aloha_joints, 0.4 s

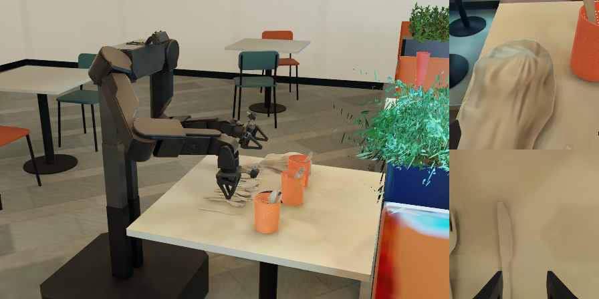R joints -54 38 77 -87 -72 -44 73, 462 -223 85, 4 -1 -100, 8 -100 1, 31. L joints -4 -6 2 104 4 1 -32, 440 251 117, 92 5 -38, 4 -100 -2, 99. Camera 1003 -1722 833, -33 88 -34, 94 35 0
[-0.077, -0.097, 0.039, 1.822, 0.074, 0.017, -0.564, 0.99, -0.944, 0.661, 1.341, -1.527, -1.264, -0.772, 1.281, 0.31]

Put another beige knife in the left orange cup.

[-0.077, -0.097, 0.039, 1.822, 0.074, 0.017, -0.564, 0.99, -0.884, 0.607, 1.381, -1.456, -1.293, -0.770, 1.189, 0.30]
